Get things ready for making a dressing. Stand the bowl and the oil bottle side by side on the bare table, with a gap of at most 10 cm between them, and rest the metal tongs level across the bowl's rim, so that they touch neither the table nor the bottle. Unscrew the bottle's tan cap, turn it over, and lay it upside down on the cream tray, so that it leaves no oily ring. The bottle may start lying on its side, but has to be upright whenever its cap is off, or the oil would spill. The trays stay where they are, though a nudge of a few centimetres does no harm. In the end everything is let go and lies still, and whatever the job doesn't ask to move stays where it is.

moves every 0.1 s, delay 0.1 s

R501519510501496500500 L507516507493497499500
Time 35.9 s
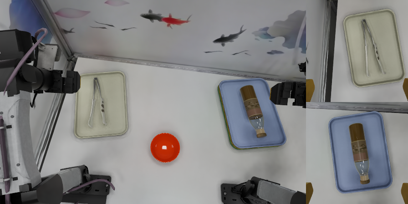C566 R606645321498588547600503499094 L429646330502589546600499497094

R502537520503493499500 L513533514487493498500
R500557521502490500500 L517552519482490498500
R497563516502489500500 L516562519480487498500
R497563511502489500500 L513564517483486499500
R496562510502489500500 L512565515485487499500
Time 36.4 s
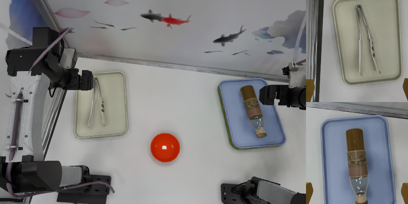C566 R608665331496587550600501506094 L436662336502596527600497503094

R497554506502491501500 L512565512486488499500
R496548504501492501500 L512566511486489499500
R496533501500495502500 L510558507489491500500
R496523499499496502500 L507549504491493500500
R497510499500497502500 L504531501495495501500
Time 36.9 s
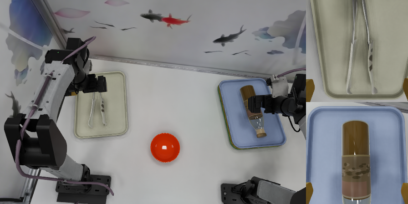C566 R608685334494586551599499513094 L441689341501600509599497516094

R498505500501497502500 L502519501498497501500
R498503500 L501510500
R498503500 L501506499
R498503500 L501504499
R498503500 L501504499
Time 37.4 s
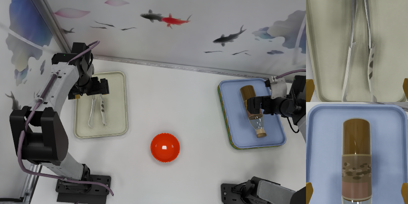C566 R608687333493585552599500514094 L441695342501600507598498519094

R498503499 L501503499
R498503499 L501503499
R498502500 L501503499
R498502500 L501503500
R498502500 L501503499
R498502500 L501503500
R498502500 L501503500
R498502500 L501503500
R498501500 L501503500
L500503500
L500503500
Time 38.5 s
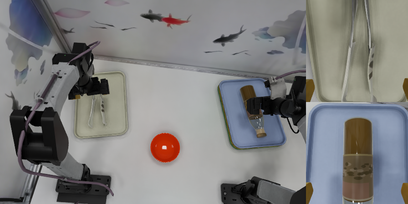C566 R607687333491585552599501516094 L441695342501600507598498519094

L500503500
L500503500
L500503500
L501503499
L501502499
hold
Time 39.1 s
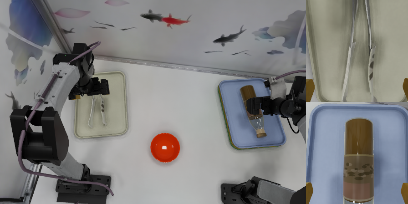C566 R607687333491585552599501516094 L441695341500600507598499519094

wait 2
R500504500 L500504500
R500507500 L501507500
R501517498 L501517500
R501525498 L502524500499501500500
R501531497 L502531499
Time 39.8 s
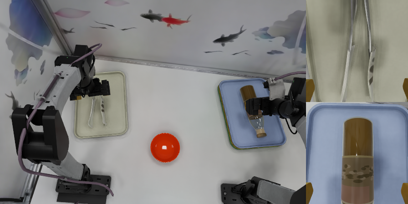C566 R607690334491584553599501516094 L442699342500600508598499519094

R500531496498501500500 L502531498498502500500
R499524496 L502525498
R500519497 L501520498
R500516499 L501517499
R500514499 L501515499
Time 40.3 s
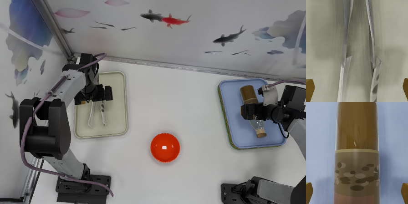C566 R608701333491585553599501516094 L442710342500600507598499518094

R500512498 L501511498
R500509498 L501509499
R500508499 L500508500
R501508499 L500509500
R501508499 L500508499
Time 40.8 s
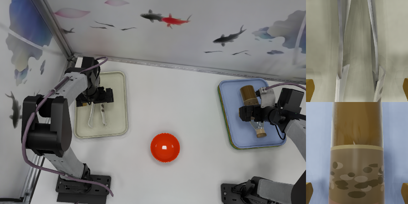C566 R608706333491585552599501516094 L442715342500600507598499518094

R500508499 L500507499
R500507499 L500506500
R501504499 L500504500
R501502499 L500502499
hold
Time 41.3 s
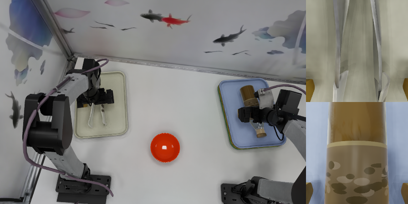C566 R607708333491585552599501516094 L442717342500600506598499518094

hold
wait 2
R501501500499501500460 L501500500500501500460
R501501500500501500460 L500500500500501500460
R501500500500501500460 L500500501500501500460
R500499500500500500460 L500500501500501500460
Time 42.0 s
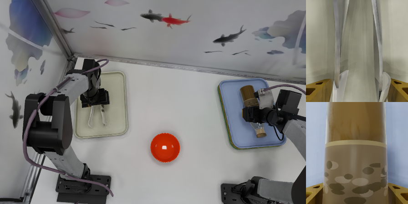C566 R608708333491585552599501516057 L442718342500600506598499518050

R500499500500500500460 L500500500500501500460
R500499500500500500460 L501500500500501500476
L500500500500501500480
L500500500500501500480
L500500500500501500480
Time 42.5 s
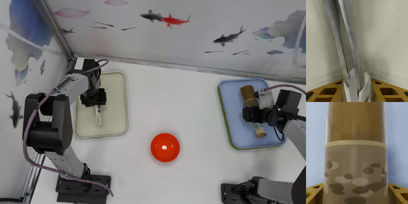C566 R608708333491585552599501516057 L442718342500600506598499518021

R500494500 L500494500
R500489500 L501489500
R500474500 L501475500
R500459502501501500490 L502461502
R493452503501505503490 L516453499504501499490
R488447508502510506490 L530448497508500499490
R479445509501516510490 L545451487509499499490
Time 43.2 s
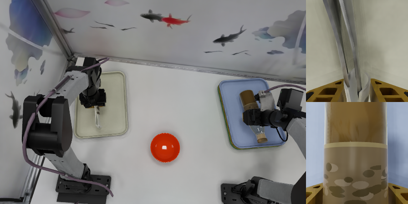C566 R605706326487591539599508512057 L444712337499600499599501516021

R469443511500518514490 L552457480508496499490
R461441510499521517490 L555464474507494499490
R456442509499522518490 L555470468505492499490
R450443507498523520490 L554475465504491499485
R446444505496523522490 L554479463503490499489
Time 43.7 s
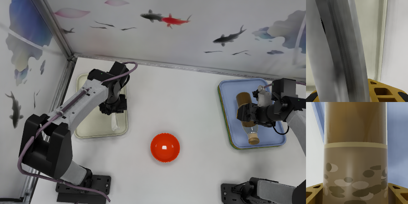C566 R593695321480595523596524487057 L468699325499600503599501511013

R446446502494523523490 L554482464503489498489
R445449501493522524490 L555482466504489498489
R447456498490522523490 L557483468504489497490
R447462496487521523490 L560484470504489497490
R451468495485521523490 L560492469503488498490
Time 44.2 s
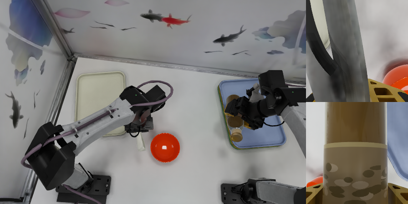C566 R575684317464593513582537456057 L491696306498600503599501512013

R453472494483520523490 L559497468502488499490
R457475493482520522490 L551502472502489498490
R458477493481519521490 L545506477502490498490
R461480493480519521490 L527513489502491498490
R462484491479518521490 L517519498502492497490
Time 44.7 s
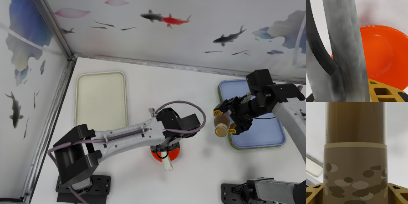C566 R562683313449586500559535427057 L512700291497600503599503517013

R464488489477518522490 L506515503502494498490
R465493486475517522490 L498514501500496501490
R465494486474516523490 L498507501500497501490
R464493486474515524490 L499502501
R465492487475513524490
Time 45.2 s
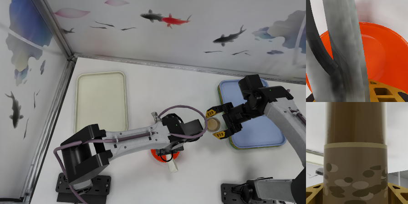C566 R554686309434574491534519408057 L515706291499600504598500521013

R466492487476511523490
R472497491483507519490
R479501494490504516490
R484500496494502513490
R487500496496501511490
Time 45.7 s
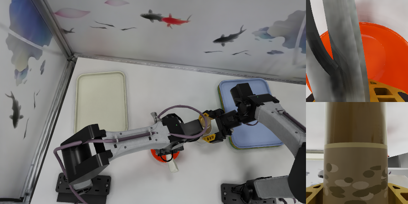C566 R547692307422561487520504402057 L515706291499600504597500523013

R490504495496500507490
R493508495497499504490
R495510494497499502490
R497511494497499500490
R498511494497499499490
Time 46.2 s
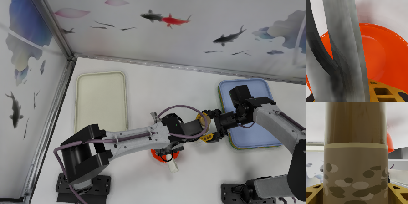C566 R544692307416553488518506402057 L515706291499600505597500523013

R499511494497498498490
R500511494498498497490
R500511494498498497490
R501511494498498496490
R501511494498498496490
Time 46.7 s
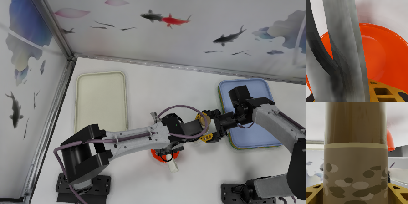C566 R544692307415551487518505402057 L515706291499600505597500523013

R501510494498498496490
R501510494498498496490
R501511495499498496490
R500511495499498496490
R501511495498498496490
R501511494498498496490
R501510495498498496490 L500502500
R501510495499498496490 L500504499
R501509496499498496490 L500509498
R501508496499498496490 L499512497
R501508497499498496490 L499512497
R501507497499498496490 L499512497
R501506498499498496490 L499513496
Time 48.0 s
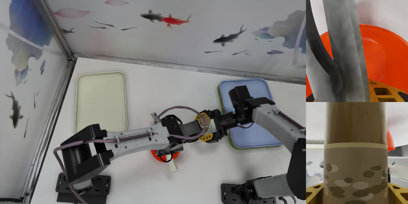C566 R544692307415551487518505402057 L515708291500600505597499523013

R501505498499498496490 L498514496
R501505498499498496490 L498511496
R501505498499499496490 L499511496
R501505499500499496490 L500511496
R501505499499499496490 L499510496500501502514
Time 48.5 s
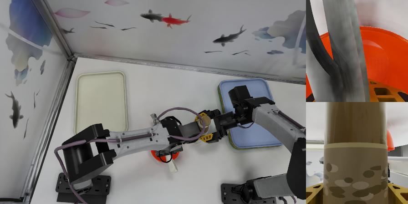C566 R544692307415551487518505402057 L515711291500600505597498523013

R501505499500499496490 L499508496
R501505499500499496490 L499506497
R501505499500499496490 L499505497499500501490
R501505499500499496490 L499505497499500501490
R501505499500499496490 L499505497499500501494
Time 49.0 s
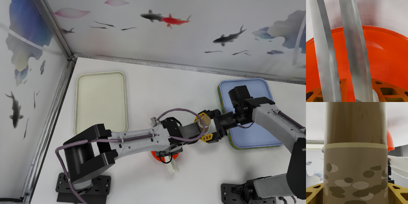C566 R544692307415551487518505402057 L515712291500600505597499523020

R500504499500499496490 L499505497
R500504499500499497490 L499505497
R500504499500499497490 L499505497
R500504499499499497490 L499504497499500501510
R500504499500499497490 L500502498500500501510
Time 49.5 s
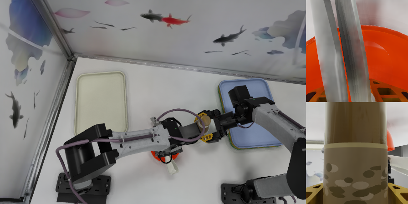C566 R544692307415551487518505402057 L515713290499600505597500523020

R500504499500499497490 L501500498500500500505
R500504499500499497490
R500504499499499497490
R500504499500499497490
R500504499500499497490 L500499500500501500512
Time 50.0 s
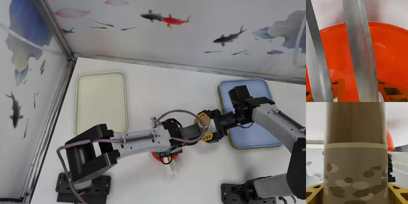C566 R544692307415551487518505402057 L515713290499600505597500523027

R501504499500499497490 L500499500500501500512
R501504499500499497490 L500499500500500500506
R500504499500499497490
R500504499500499497490
R501504499499499497490
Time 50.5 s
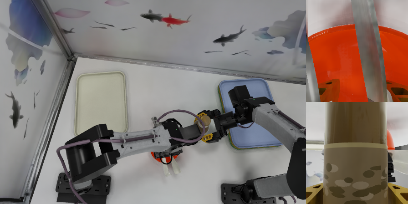C566 R544692307415551487518505402057 L515713290499600505597500523038

R501504499499499497490 L500499500500501500511
R500504499500499497490 L501499500500501500511
R500504499500499497490 L500499500500500500505
R501504499500499497490
R501504499500499497490
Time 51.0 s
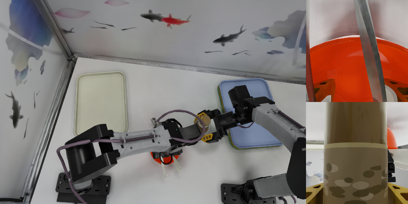C566 R544692307415551487518505402057 L515713290499600505597500523048

R500504498500499497490
R500504499500499497490
R501504499500499497490
R501504498500499497490
R500504499500499497490
R500504499500499497490
R501504499500499497490
R501504499500499497490
R500504499500499497490
R500504499500499497490
R501504499500499497490
R501504499500499497490
R501504499500499497490
R500504499500499497490
R500504499500499497490
R501504499
R501504499
R501504499 L501498501
R501504499 L501496501
R501504499 L502493501
R501504499 L502490501
R501504499 L503487501500501499510
R501503499 L504485502501500498510
R501503499 L504483502501500497514
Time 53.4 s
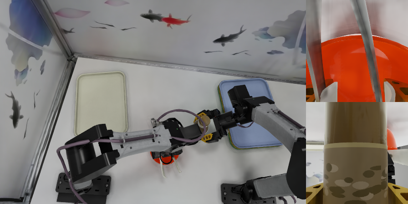C566 R544692307416552486519505402057 L514712290497600504597502523054

R501504499 L504482502501500497510
R501503499 L504477501501501497512
R501503499 L504472501501501497508
R501503499 L505464502501501496507
R501503499 L506459503502500495500
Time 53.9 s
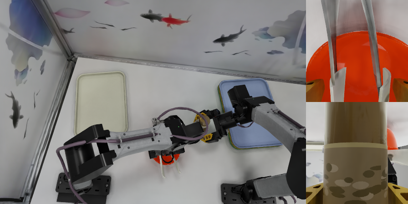C566 R544692307416552486519505402057 L514707290495600504597504523073

R501503499 L507464503502500495500
R501503499 L506471503502500495500
R501504499 L504482502501501496500
R501504499 L502487501501501496500
R501503499 L502489501501501496500
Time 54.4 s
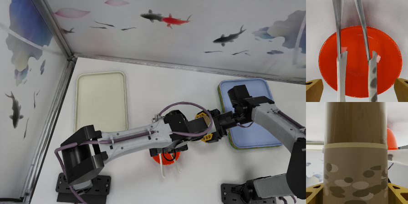C566 R544692307416552486519505402057 L515698290496600504597503523075

R501503499 L502489501501500497500
R501503499 L502489501501500497500
R501504499 L502490501501500497500
R501504499 L502490501501501497500
R501503499 L502490501501501497500
R501503499 L502490501501501497500
R501503499 L502490501501500497500
R501503499 L502490501501500497500
R501503499 L502491501501500497500
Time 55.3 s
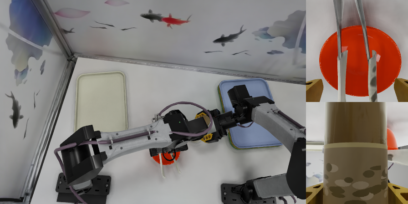C566 R544692307416552486519505402057 L515697290496600504597502523075

R501503499 L502492501501500497500
R501504499 L502493501
R501503499 L502493501
R501503499 L501493501
R501504499 L501493501
R501503499 L501493501
R501503499 L502493501
R501503499 L501494501
R501503499 L501495501
R501503499 L501496501
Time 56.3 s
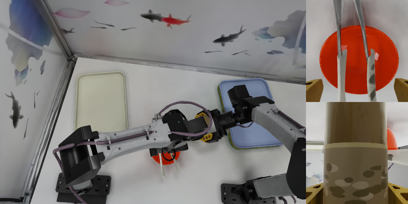C566 R544692307416552486519505402057 L515696290498600505597501523075

R501503499 L501496501
R501503499 L501496501
R501503499 L501497501
R501503499 L501497501
R501503499 L501497501
R501503499 L502494502501504498500
R501504499 L504490503502507497500
R501503499 L507481506504516496500
R501503499 L509474509506524494500
R501503499 L510469511508531493500
R501504499 L510467513510536494500
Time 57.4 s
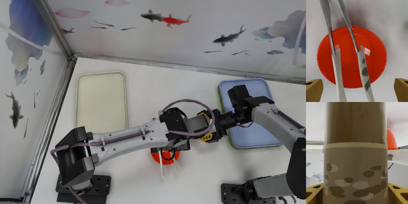C566 R544692307416552486519505402057 L518690291506600508600494506075

R501504499 L510468514510538494500
R501503499 L510469514511539495500
R501503499 L509471514511539495500
R501503499 L510471515511539494500
R501504499 L511472515511540494496
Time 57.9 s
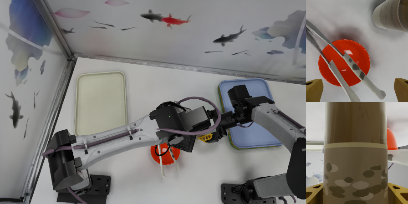C566 R544692307416552486519505402057 L521679295518598513593488464075

R501504499 L513472514510540493500
R501503499 L514473512509541493500
R501503499 L514474510509541492500
R501504499 L514475509509541492500
R501504499 L514476509509541492500
